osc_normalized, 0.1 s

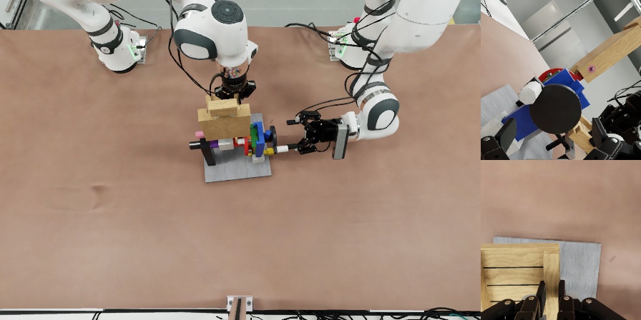R 333 1 173, -1 2 -100, -19 98 2, 18. L 462 165 169, 11 -99 0, -56 -6 83, 89. Camera 827 30 932, -34 -2 -94, 0 100 -2

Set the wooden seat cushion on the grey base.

[0.002, 0.000, -0.004, 0.003, 0.003, -0.007, 1.00, 0.000, 0.000, 0.000, 0.000, 0.000, 0.000, -1.00]
